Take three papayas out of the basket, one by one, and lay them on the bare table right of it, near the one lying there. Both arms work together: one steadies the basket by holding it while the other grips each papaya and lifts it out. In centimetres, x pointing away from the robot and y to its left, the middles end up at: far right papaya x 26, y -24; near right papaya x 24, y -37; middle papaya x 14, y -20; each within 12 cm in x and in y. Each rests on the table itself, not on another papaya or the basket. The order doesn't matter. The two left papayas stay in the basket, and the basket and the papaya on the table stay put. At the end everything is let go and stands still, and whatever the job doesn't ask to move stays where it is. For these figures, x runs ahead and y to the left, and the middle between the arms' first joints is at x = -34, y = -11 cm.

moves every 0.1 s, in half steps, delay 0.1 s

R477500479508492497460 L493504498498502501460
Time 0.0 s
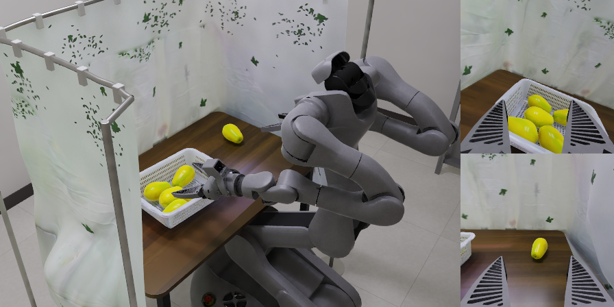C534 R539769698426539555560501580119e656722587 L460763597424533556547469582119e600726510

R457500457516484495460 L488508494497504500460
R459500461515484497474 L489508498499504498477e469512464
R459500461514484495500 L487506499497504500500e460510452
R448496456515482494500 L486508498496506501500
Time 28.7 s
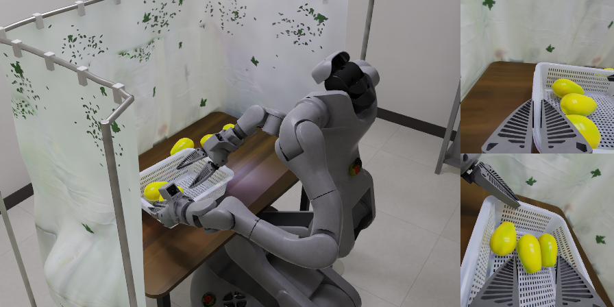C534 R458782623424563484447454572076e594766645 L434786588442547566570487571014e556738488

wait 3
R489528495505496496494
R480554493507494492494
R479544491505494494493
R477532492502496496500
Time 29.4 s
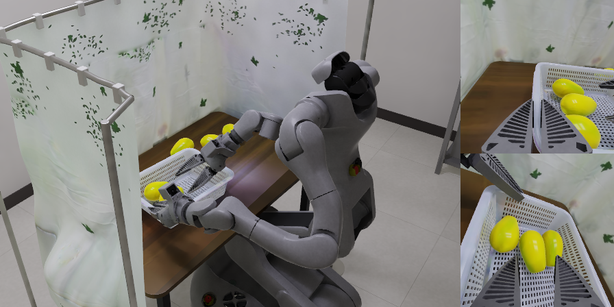C534 R456790622427566484444454569067e592765644 L434786588442547566570487571014e556738488

R474528492502496499500
R476526495502498499500
R480520500
R483514497502498499500
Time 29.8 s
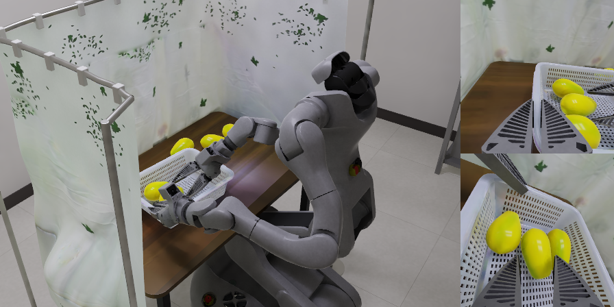C534 R452796621428567484442454567065e590765643 L434786588442547566570487571014e556738488

R486510498
R486506498
R490506497
R492504499
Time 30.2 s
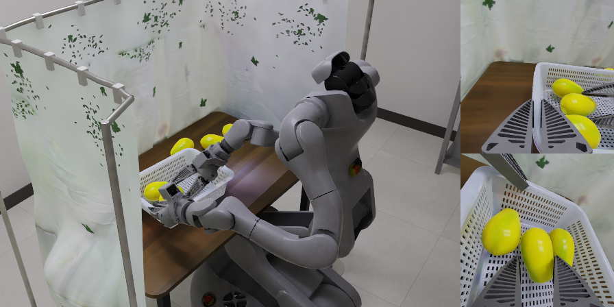C534 R450798621428568484441454566065e589765642 L434786588442547566570487571014e556738488

R492504499500500497500
R492506499
R490504500
R493502500
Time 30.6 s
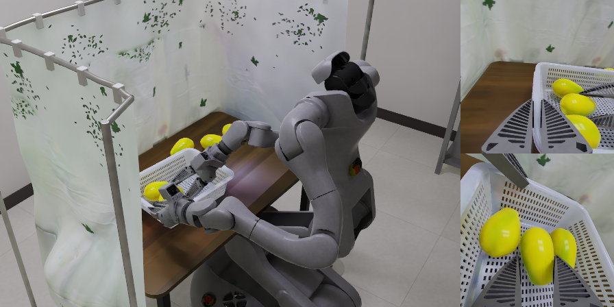C534 R449800620429569484441454566065e587764642 L434786588442547566570487571014e556738488

R496498498
R496496498
R497496500
R497496500
R497496500
hold
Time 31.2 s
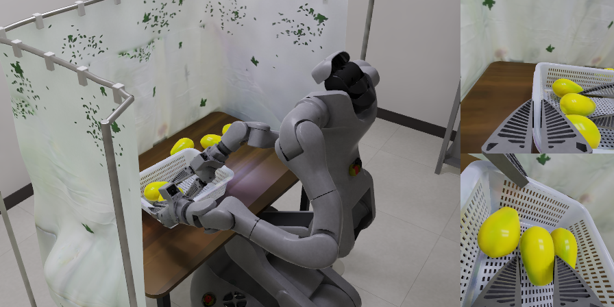C534 R448800620429569484441454566065e587764642 L434786588442547566570487571014e556738488

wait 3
R500500500500498500494
R500500500500498500494
R501500502500500500488
R501502502500500500488
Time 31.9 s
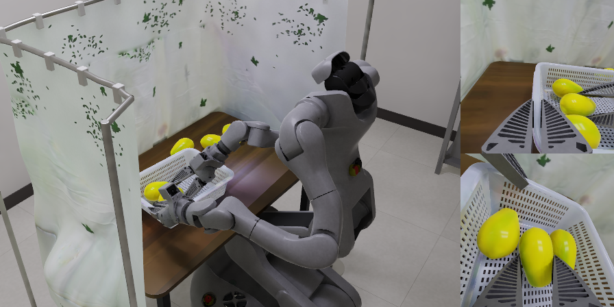C534 R448800620429569484440454566060e587764642 L434786588442547566570487571014e556738488

R501502502500500500488
R502502499500500500494
R502502499500500500494
R517472510498500501494
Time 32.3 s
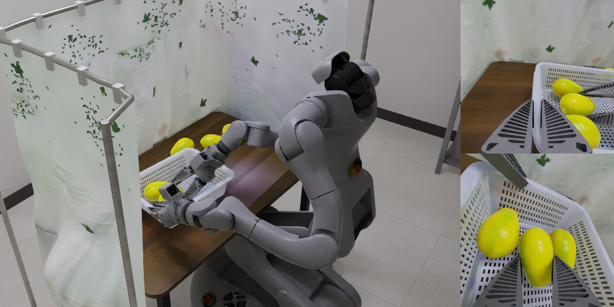C534 R448800620429569484440454566059e588764643 L434786588442547566570487571014e556738488

R531444519500502503504
R547428547499504506500
R556424560497504510500
R564434577497508510500
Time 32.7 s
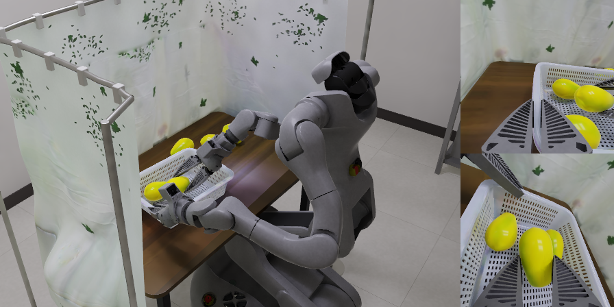C534 R456785628426565483443453568059e593765649 L434786588442547566570487571014e556738488

R571444577498508507500
R563458563495506504500e555496544
R554470547497504502500e547494540
R548472549500506503500
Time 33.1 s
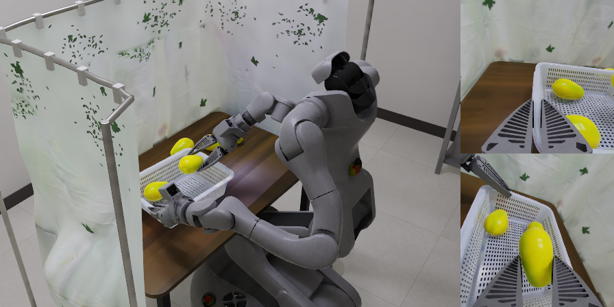C534 R467776640423562485448452571059e602765656 L434786588442547566570487571014e556738488

R534484532
R537490530497504500500
R545488541496506498500
R552488544496506498500e546488529
